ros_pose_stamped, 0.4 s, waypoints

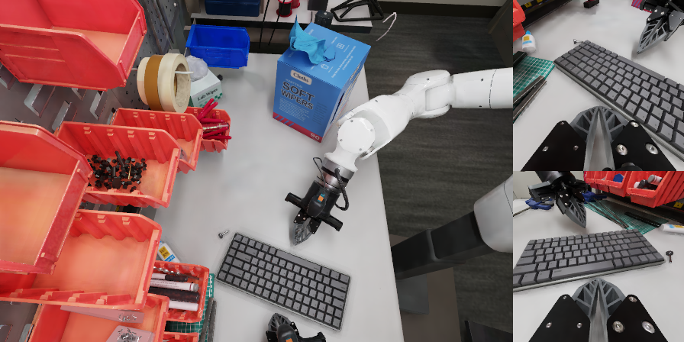R 541 113 30, 35 73 -59, 90 -44 0, 0. L 579 295 38, 25 -59 -77, -92 -39 0, 0. Camera 623 288 731, 5 -45 -89, -99 -11 0
right_pose: {position: {x: 0.5409, y: 0.1132, z: 0.0303}, orientation: {x: -0.756, y: -0.473, z: -0.384, w: 0.240}}
right_gripper: {position: 0.0000}
left_pose: {position: {x: 0.5791, y: 0.2953, z: 0.0381}, orientation: {x: 0.782, y: -0.521, z: 0.284, w: 0.189}}
left_gripper: {position: 0.0000}

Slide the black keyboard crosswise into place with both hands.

right_pose: {position: {x: 0.5410, y: 0.1134, z: 0.0305}, orientation: {x: -0.755, y: -0.473, z: -0.385, w: 0.240}}
left_pose: {position: {x: 0.5786, y: 0.2946, z: 0.0370}, orientation: {x: 0.783, y: -0.521, z: 0.284, w: 0.190}}
